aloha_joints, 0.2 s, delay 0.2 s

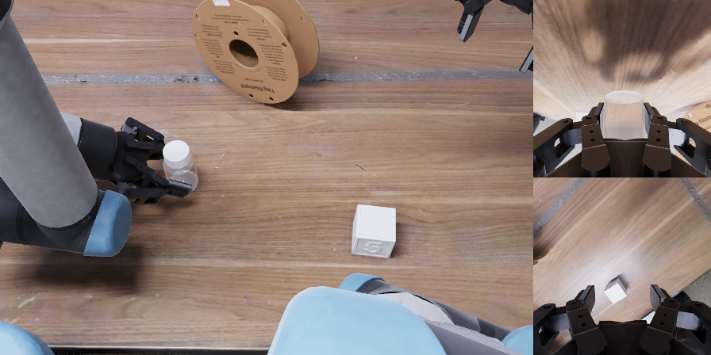R joints -203 -117 115 -89 -89 17, 331 -240 310, 2 2 -100, -64 -77 -2, 62. L joints -189 -63 151 -200 -142 -117, 340 133 49, 10 -82 -57, 99 12 0, 42. Camera -122 -1 722, 56 1 -83, 1 -100 0
[-3.304, -1.105, 2.640, -3.494, -2.480, -2.045, 0.49, -3.543, -2.044, 2.009, -1.546, -1.550, 0.292, 0.73]

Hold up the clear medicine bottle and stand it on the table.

[-3.363, -1.076, 2.656, -3.627, -2.437, -2.161, 0.02, -3.543, -2.044, 2.009, -1.546, -1.550, 0.292, 0.73]
